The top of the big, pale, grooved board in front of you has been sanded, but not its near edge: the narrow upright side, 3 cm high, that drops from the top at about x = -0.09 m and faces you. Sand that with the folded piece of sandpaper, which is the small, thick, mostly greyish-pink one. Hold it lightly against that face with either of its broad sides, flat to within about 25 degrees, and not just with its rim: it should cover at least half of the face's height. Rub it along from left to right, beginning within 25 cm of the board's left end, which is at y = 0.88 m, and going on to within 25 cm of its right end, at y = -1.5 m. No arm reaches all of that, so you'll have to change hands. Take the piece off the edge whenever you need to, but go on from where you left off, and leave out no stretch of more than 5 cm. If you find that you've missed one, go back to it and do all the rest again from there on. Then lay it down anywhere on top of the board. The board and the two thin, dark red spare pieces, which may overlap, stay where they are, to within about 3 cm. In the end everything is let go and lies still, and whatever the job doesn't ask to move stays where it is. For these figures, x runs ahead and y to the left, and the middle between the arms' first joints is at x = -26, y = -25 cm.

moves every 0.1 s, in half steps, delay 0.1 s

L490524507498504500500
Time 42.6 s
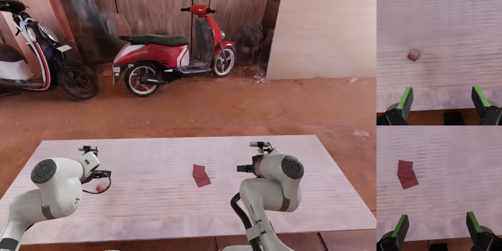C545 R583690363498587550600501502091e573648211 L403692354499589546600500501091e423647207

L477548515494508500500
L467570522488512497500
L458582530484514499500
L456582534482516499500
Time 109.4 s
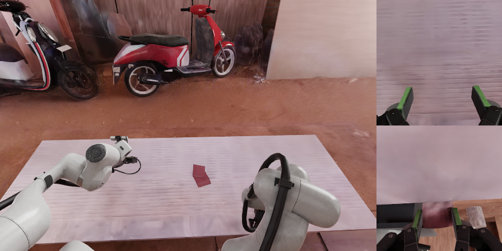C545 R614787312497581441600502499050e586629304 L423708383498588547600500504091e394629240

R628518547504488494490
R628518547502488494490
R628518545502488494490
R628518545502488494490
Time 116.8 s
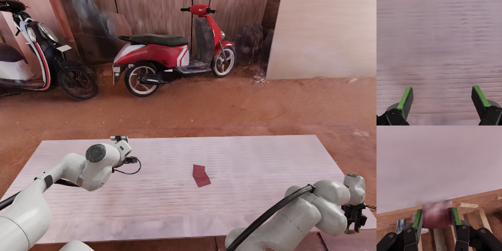C545 R751788318512580441599485500050e639689316 L423708383498588547600500504091e394629240

R519550553510490499490
R517550551510490499460
R516550547508490498460
R516550547508490498460
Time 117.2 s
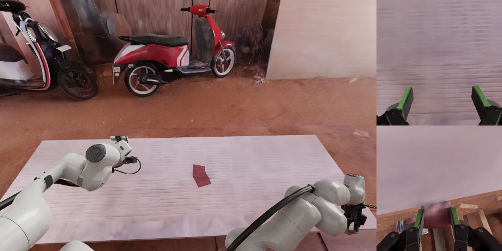C545 R751788319512581442599485500046e639689316 L423708383498588547600500504091e394629240

R516534533510490499460
R517518519510490499490
R518494503508490498490
R517472487508490498490
R511440487510490501490
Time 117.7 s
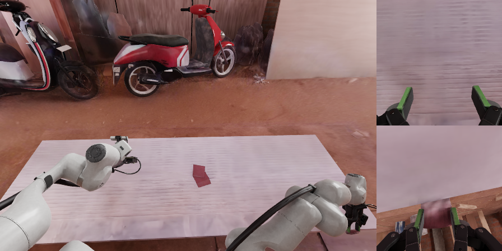C545 R753786318514581443599484501046e639687315 L423708383498588547600500504091e394629240

R501420488510492505490
R490420497520492507490
R484432507530492510490
R479476517541492512490
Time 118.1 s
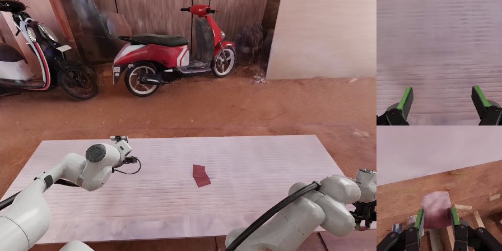C545 R756769320517585450598481501046e637677313 L423708383498588547600500504091e394629240

R481514523548490511490
R483540527550488511490
R482554529550488511490
R482554535550488511490
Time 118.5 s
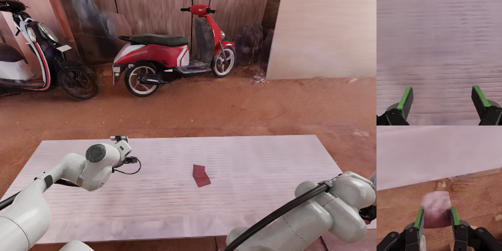C545 R754763326515595473599484499046e635666307 L423708383498588547600500504091e394629240

R482548539550490511490
R478542545550490511490
R474536547550488511490
R470534546550488511490
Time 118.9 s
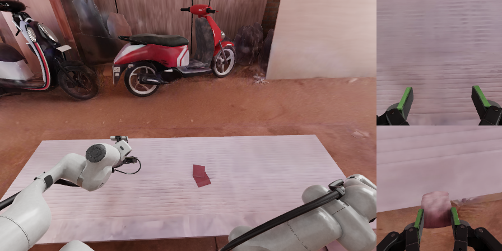C545 R752765334511599501599490498046e636662300 L423708383498588547600500504091e394629240

R466532542550490511490
R466532534550490509490
R468532530550492509490
R471534524548492507490
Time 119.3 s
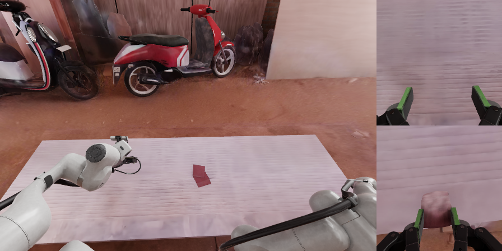C545 R747765343505596528600495500046e638660292 L423708383498588547600500504091e394629240

R475534523548492507490
R477548521546494504490
R483562519544496504490
R491584514534496504490
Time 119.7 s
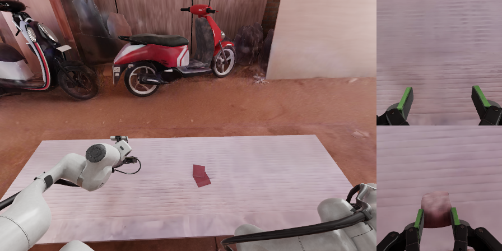C545 R743766349499586551600499503046e640660285 L423708383498588547600500504091e394629240

R502600506524498501490
R508602504516500501490
R514594503510502499490
R518580501508502498490
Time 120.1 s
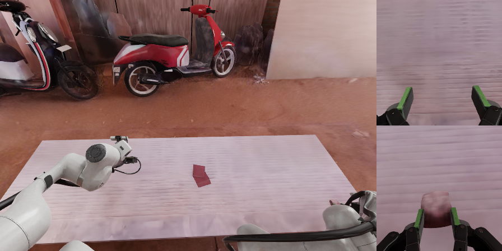C545 R740774350496580560600501504046e642664281 L423708383498588547600500504091e394629240

R522566499506502496490
R524558497506500496490
R524552497506500496490
R522554497506502496490
